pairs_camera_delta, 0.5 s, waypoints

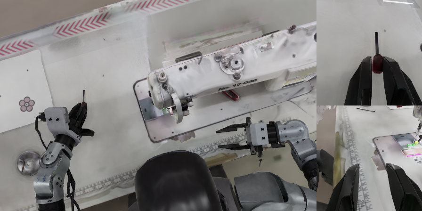R 160 84 829, -96 13 25, -9 -98 16, 30. L -201 3 865, 23 -76 61, 95 3 -32, 12. Camera 901, 0 -16 -99

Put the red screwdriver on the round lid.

R: position x=+0 y=+0 z=+0 grip=+1 | L: position x=-98 y=+108 z=-22 rotation rx=-7.0 ry=-12.7 rz=-10.5 grip=-12
